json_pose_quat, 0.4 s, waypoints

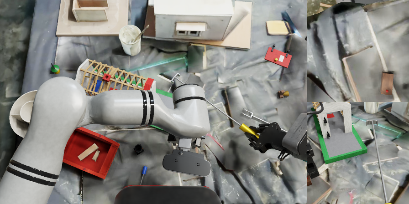R 280 -268 81, 41 50 -76, 77 -64 0, 18. L 253 -78 68, -1 -6 -100, 19 98 -6, 48. Camera 108 2 853, 32 1 -95, 0 -100 -1
{"right": {"position": [0.280, -0.268, 0.081], "rotation": [0.149, -0.849, -0.399, -0.314], "gripper": 0.018}, "left": {"position": [0.253, -0.078, 0.068], "rotation": [0.003, -0.096, -0.995, 0.032], "gripper": 0.048}}

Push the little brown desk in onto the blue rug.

{"right": {"gripper": 0.000}, "left": {"position": [0.270, -0.081, 0.063], "rotation": [-0.033, -0.140, -0.990, 0.007], "gripper": 0.049}}
